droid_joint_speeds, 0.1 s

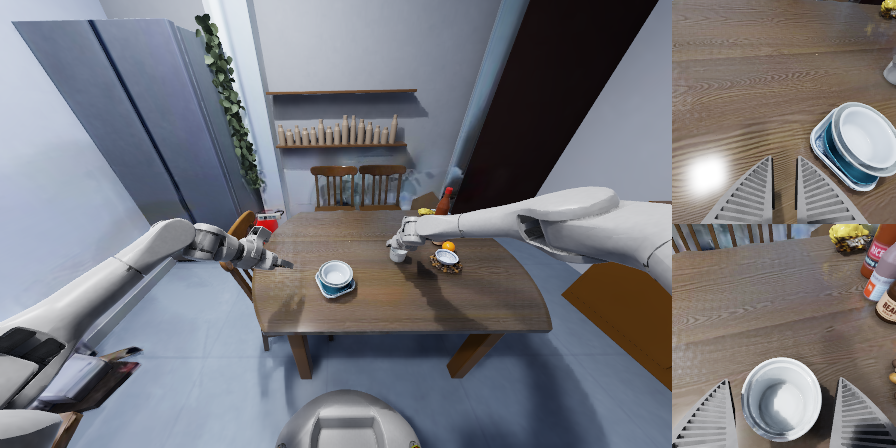R joints 35 -37 -122 -73 133 -1 -39, 755 -284 74, 63 -17 -76, -26 -97 0, 109. L joints 30 60 17 -107 -86 64 11, 581 223 140, 50 -38 -78, -35 -91 22, 24. Base. Camera 51 27 689, 83 0 -56, -1 -100 -2

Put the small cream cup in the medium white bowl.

[-0.06, 0.10, 0.01, 0.19, 0.02, -0.04, 0.03, 0.13, 0.00, 0.00, 0.00, 0.00, 0.00, 0.00, 0.00, 0.80, 0.000, 0.000, 0.00]
